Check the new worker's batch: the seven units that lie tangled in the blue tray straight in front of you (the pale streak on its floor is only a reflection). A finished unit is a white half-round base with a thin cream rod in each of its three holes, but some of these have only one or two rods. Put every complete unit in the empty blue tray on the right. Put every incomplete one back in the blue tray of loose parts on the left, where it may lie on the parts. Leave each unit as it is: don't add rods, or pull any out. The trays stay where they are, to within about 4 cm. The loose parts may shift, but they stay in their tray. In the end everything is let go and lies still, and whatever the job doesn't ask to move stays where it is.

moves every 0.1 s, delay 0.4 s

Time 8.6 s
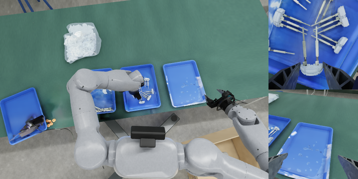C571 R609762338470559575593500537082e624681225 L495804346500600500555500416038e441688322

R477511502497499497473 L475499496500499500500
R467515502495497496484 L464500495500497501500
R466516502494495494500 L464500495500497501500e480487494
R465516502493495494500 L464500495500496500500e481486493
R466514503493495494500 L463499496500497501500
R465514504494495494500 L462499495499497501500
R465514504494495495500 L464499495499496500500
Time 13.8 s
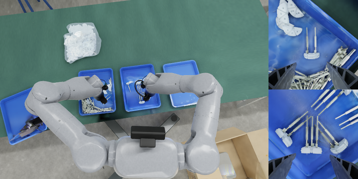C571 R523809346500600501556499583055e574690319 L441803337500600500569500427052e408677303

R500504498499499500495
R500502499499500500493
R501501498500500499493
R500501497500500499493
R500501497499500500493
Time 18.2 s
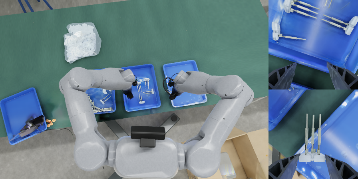C571 R565801345500600500564501577040e595674309 L485802348500600500548500412052e438682321

R518525497499503500500 L534503507500506500500
R510529497 L535503506500506500500
R504525496 L534504507501506500500
R500519497 L535505506500506500500e538507496
R500511499500500500514 L531505506500506500500e537507495
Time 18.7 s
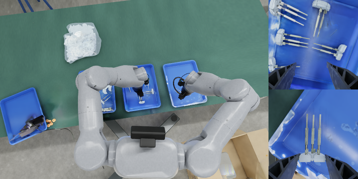C571 R580805346500600501568500573040e600676306 L503803351500600500538500407052e455684324

R500505499500500500513 L527504507501506501500
R500502499500500500508 L521505506501506501500
L519505504500506500500
R499490499 L515504503500505500500
R500481500 L511503503501505500500
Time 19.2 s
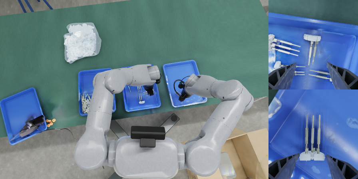C571 R582814346500600500569500573048e599683307 L519805355500600500528499404052e471688323

R502482502 L507502502500504500500
R502485501 L504502501
R502486499 L503502502
R502487500 L502502500
R502489500 L501501500500501500500
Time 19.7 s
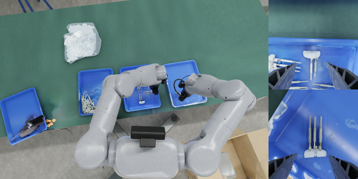C571 R581810346500600500569500573052e600680307 L528806357500600500518500402052e480692321

R501491499 L501501500
R502493499
R502494500 L501501500
R502495500 L501502500
R501495499e505499495 L501502500500501501500
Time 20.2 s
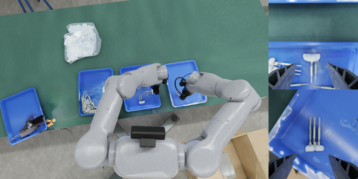C571 R581804346500600500569500573052e601676305 L529806357500600500516499401052e482693320

R502495499e505499495
R500496500
R501498500
hold
hold
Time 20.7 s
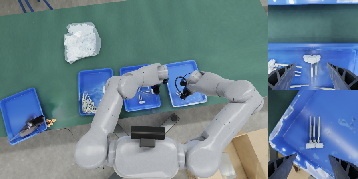C571 R582801346500600500569500573052e602674304 L530806358500600500515500401052e483693320

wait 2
L499510500
L499519500
L500522497
L501520498
L501515499
L501512499e498513497
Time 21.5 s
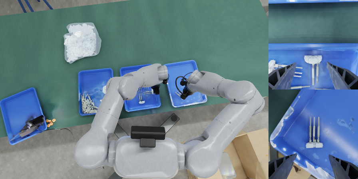C571 R582800346500600500569500573052e603674303 L529809358499600500515500401052e484695319

L501506499500501499495e496508499
L502502497499499498495
L500500500500499500493
L500499501500500500493
L501499501500500500493
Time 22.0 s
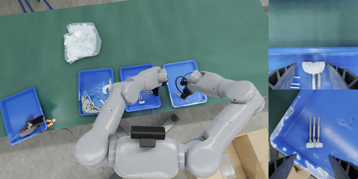C571 R582800346500600500569500573052e603674303 L529817358499600500514500401051e485704317

L500500500500500500493
L500500500500500500493
L500500500500500500493
L500500500500500500495
L500500500500500500495
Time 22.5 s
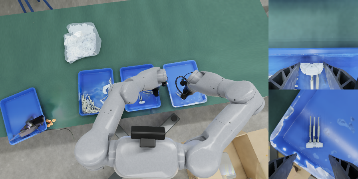C571 R582800346500600500569500573052e603674303 L529817357500600500515500401039e485704317

L500494500500500500506
L500487500
L500479502
L499475503
L500474503
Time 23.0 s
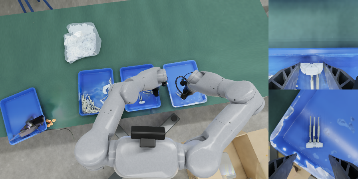C571 R582800346500600500569500573052e603674303 L529817357500600499515500401038e485703317

L500475503
L500484503
L499494503
hold
hold
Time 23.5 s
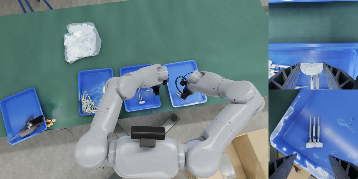C571 R582800346500600500569500573052e603674303 L529807357500600499515499401038e482695320

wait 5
L488499504
L476499507
L467500511501498500500
L465500511
L465500510500498500500
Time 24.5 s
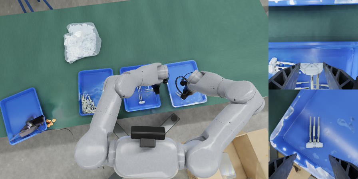C571 R582800346500600500569500573052e603674303 L529804357500600499515499401038e480692321

L465499510
L465500510500498501500
L465500510
L466500510499498500500
L465500510499497500500
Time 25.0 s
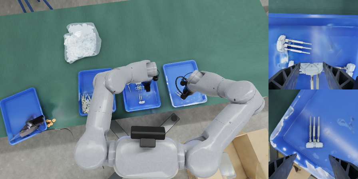C571 R582800346500600500569500573052e603674303 L513804362501600500517500401038e469688324

R488500505500501500500 L465500510
R476501509500503500500 L465500509500498501500e476500500
R467501512501504500500 L465500509e475502499
R466502512501505500500 L468501508499497499500
R465502512501505501500 L468501507
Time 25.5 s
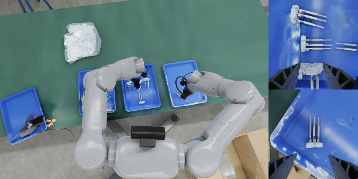C571 R582800346500600500569500572052e603674303 L496804367500600500521500402038e459686324

R466503512501506501500 L465501509500498500500
R466503511500506500500 L464500510500497501500
R466503511500505500500 L464499511
R465502512501505501500 L465500510500498500500
R466503512501506500500 L465500510e482505496
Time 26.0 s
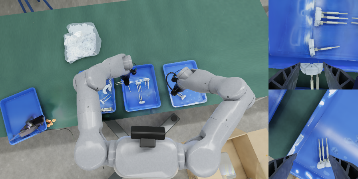C571 R566800351500600502576499564052e596677308 L479804371501600500523500403038e449686324

R466503511501506500500 L464500510500498501500
R464503511501505501500 L467501509500497500500
R465503512500505501500e473506512 L467502508500497500500
R465503512501506501500e471507511 L464503508
R466504513501505500500 L467510507499498501500
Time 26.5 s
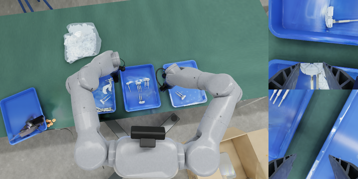C571 R552801357500600503583499555052e588681314 L463803376500600500526500403038e443686323

R465504511501505500500 L471518507
R464504511501506500500 L482527503500499501500
R464505511501506501500 L491531500e507536496
R464505511501506501500 L498527497
R465506510500506501500 L502521497
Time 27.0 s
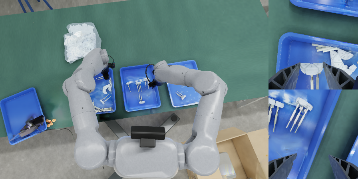C571 R534802363500600504590499544052e575685319 L446805381501600500531500405038e438692321

R467506509500505501500 L502511498499500500515
R470506508501506501500 L503505498499500500515
R475505506501506501500 L502502499500500499509
R478504505501506501500 L502501499
R482504504501506501500 L500490499
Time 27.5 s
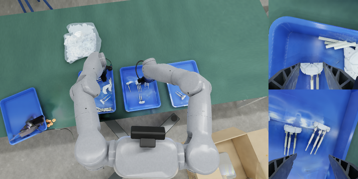C571 R518804369499600505594499533052e562691321 L441816382499600501531501405041e441705320

R485503503500506501500 L500480499
R490503501500504500500 L499481502
R493502501 L499485501
R494502500500501501500e501509498 L499487499
R495501500e503509498 L498487501
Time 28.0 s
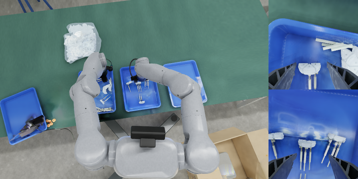C571 R508806372499600507598499522052e553696320 L442814381500600500532500405052e441703320

R496502498 L498490501
R498502499500502500500 L499492500
R498501499 L499494499
R497501499 L499494500
R496501499 L498494500
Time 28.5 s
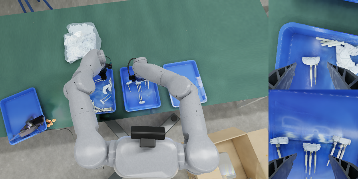C571 R506806373499600507598500519052e552699320 L442807382501600500532500405052e437695320

R496501500 L498494500
R496501499 L498495500
R497501499e502506499 L499498500
R498501499e503506499 L499499499
R499502498
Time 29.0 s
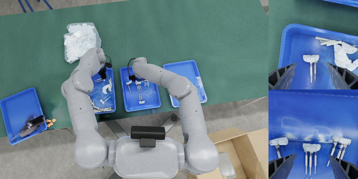C571 R505806373500600508598499518052e552700320 L442804382501600500532500405052e436692320

hold
hold
hold
hold
hold
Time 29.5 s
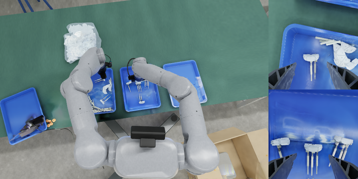C571 R505806373499600507598500518052e552701319 L442803382501600500532500405052e435691320

hold
R500510501500501500500
R499519501
R498523498
R498521498499501500500
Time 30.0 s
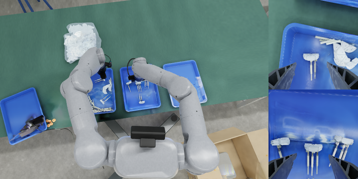C571 R505807373499600507598500518052e552702319 L442803381500600500532500405052e435691320

R499516499
R499512499
R498507498500499500495
R498503498500499500495
R499500499500499500493
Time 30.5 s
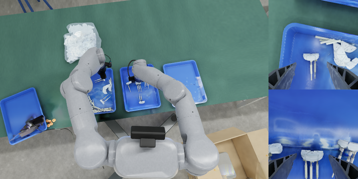C571 R505815374499600507599500516052e547708317 L442803381500600500532500405052e435691320

R499500499500500500493
R499500500500500500493
R500500501500500500493
R500500500500500500493
R500500499500500500493
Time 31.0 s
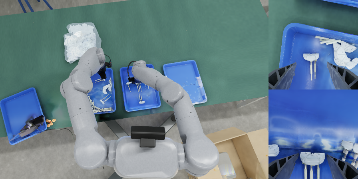C571 R504817373499600507599500516044e545711316 L442803381500600500532500405052e435691320

R500500499500500500495
R500500499499500500495
R500494500500500500506
R499488501
R500479502
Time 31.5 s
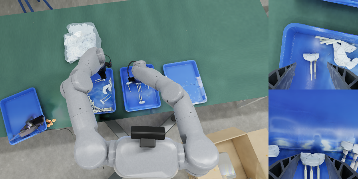C571 R505817374499600507599500516038e546710316 L442803381500600500532500405052e435691320

R501474504
R501472504
R501472504
R501483504
R501492504
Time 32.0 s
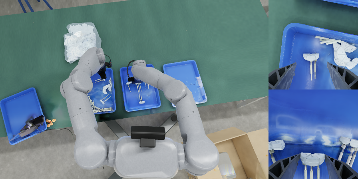C571 R504812372499600507599500516038e549707318 L442803381500600500532500405052e435691320

R501498502
R500498503
R500498503
R500498501
hold
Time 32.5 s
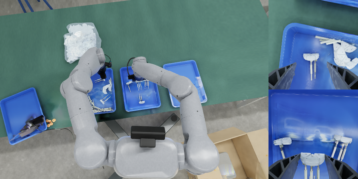C571 R504805373499600507599500516038e553701320 L442803381500600500532500405052e435691320

hold
hold
hold
R513500502
R525500503
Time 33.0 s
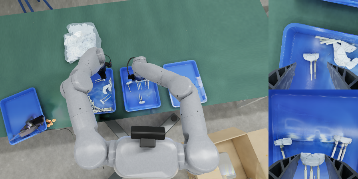C571 R504804373499600507599500516038e554700320 L442803381500600500532500405052e435691320

R534500504500502500500
R536500503499503499500
R537500503500503499500 L510500493500497500500
R536500502 L521500486500494500500
R536500502500502500500 L530498481499490499500
R537499502499503500500 L530498481499487499500
R537500502499503499500 L530498481500487499500
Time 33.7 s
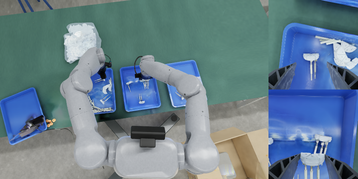C571 R517804375499600507599500513038e562698320 L442803381500600501533501405052e435691320

R536500502500503499500 L531498480500487499500
R535500502 L531498479499487499500
R536500502500502500500 L531498480499487499500
R536500501500503500500 L531500479499487499500
R536500501499503500500 L531501478499487498500
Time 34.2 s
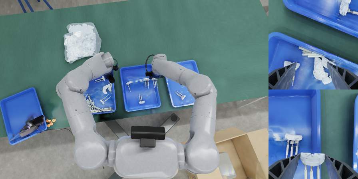C571 R534804377499600507600500509038e573696319 L455803372499600501552501415052e432688319

R536500501499503499500 L531501478500487498500
R537500503500503499500 L530501478500486499500
R536501502500503500500 L530501478499487499500e511496505
R537501502 L530501479499487499500e516492507
R533510501500503499500 L528500482500488501500
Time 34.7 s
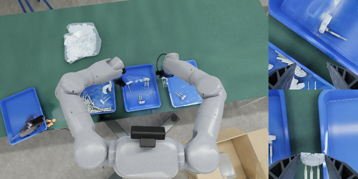C571 R551803378499600507600501505038e581694316 L470802363499600501573501431052e429690318

R529519500500503499500 L529501480500488500500
R518528497 L531502479500488500500
R510531496498502499500 L531502478499488500500
R501527496 L531503478499487499500
R499521496 L531504479500487499500
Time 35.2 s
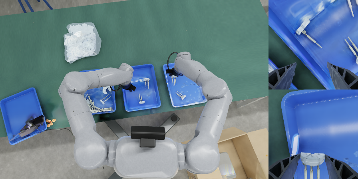C571 R567805381499600508600501500038e586696314 L484802354500600500589500454052e433690319

R499512496499499500515 L528504480499488500500
R500506496499499500515 L526504481499488499500e508518500
R500503498500499500509 L522504485500487499500e504521498
R500503498 L519505484498486499500
R500492496e503486502 L515503488499487499500
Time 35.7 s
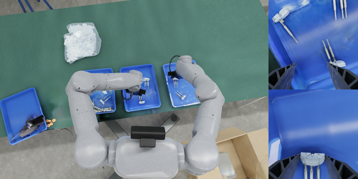C571 R571815381500600507600500498040e582704314 L498803344499600501598501478052e439693321

R501482496e508478502 L513502492500489499500
R503480501 L509502494499492499500e498518495
R501483502 L507501495499496500500e496520494
R500486500 L504502496499496499500
R501487501 L504501497
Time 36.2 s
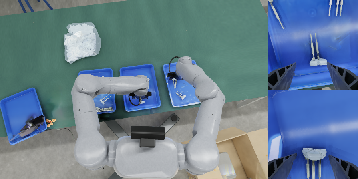C571 R571815379499600507600501499052e583702314 L507805339500600501600500502052e442700321

R501489500 L503501498500498500500
R500491500 L503501498
R500493500 L504501497e498511496
R499494500 L503500498499499499500e497513495
R499494500e497492502 L503501497
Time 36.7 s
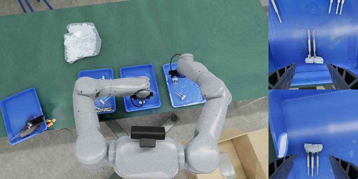C571 R571807380500600507600500499052e586695314 L509805337500600500600500510052e441706319

R499494500e497491502 L501501499500498500500
R501494501 L502501499
R499496501 L503500498
L503500498
L502500499
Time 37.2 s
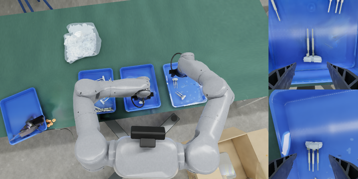C571 R571804379499600507600501498052e587692314 L510805337500600500599500511052e440708318

L502500499
L502500499
hold
hold
hold
hold
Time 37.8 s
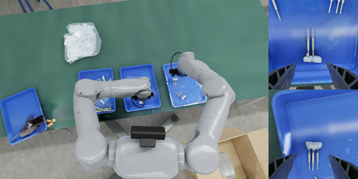C571 R571803380500600507600500499052e587691314 L510806337500600500599500512052e441709318

L501510499
L502520498
L501522497
L500520498
L499515499e501513494
L499512499e500512495
L500507498499499499495
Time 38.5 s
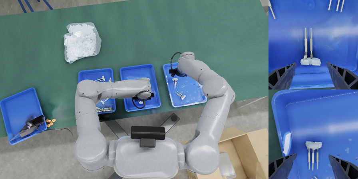C571 R571803380500600507600500499052e587691314 L511809337500600500599500512052e442711318

L500502500500500500495
L499500501500500500493
L499500501500500500493
L499500501500500500493
L499500501500500500493
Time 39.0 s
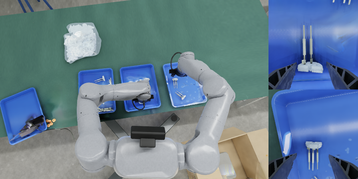C571 R571803380500600507600500499052e587691314 L511816336500600500599500512050e444716316

L499500501500500500493
L500500501500500500493
L500500501500500500495
L500500501500500500495
L500494501500500500506
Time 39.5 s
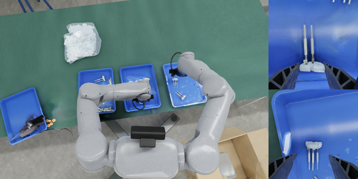C571 R571803380500600507600500499052e587691314 L511816336500600500599500512039e444716316

L500487501
L500480500
L500476500
L500475500
L500475500
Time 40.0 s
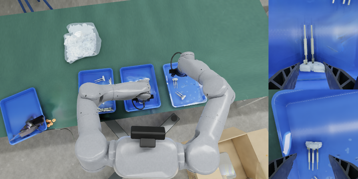C571 R571803380500600507600500499052e587691314 L511815336500600499599500512039e443715316

L500485500
L501494501e498502499
Le499504498
L500501498
L499501498
